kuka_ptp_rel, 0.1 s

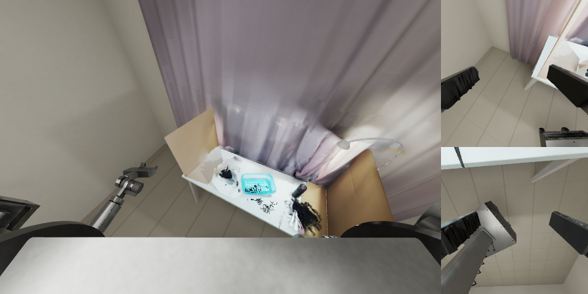R joints 67 -82 -68 -75 10 56 26, 167 -496 128, 0 0 -100, -54 -84 0, 96. L joints 83 80 -92 -80 12 43 -20, 635 530 363, 74 0 -67, 0 -100 0, 96. Torso joints 477. Base. Camera 61 0 1237, 66 1 -75, 0 -100 -1

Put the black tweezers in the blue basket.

L: GRIP(95.7)
SET_base({forward 4.9, left -0.8, turn_left 0.35})
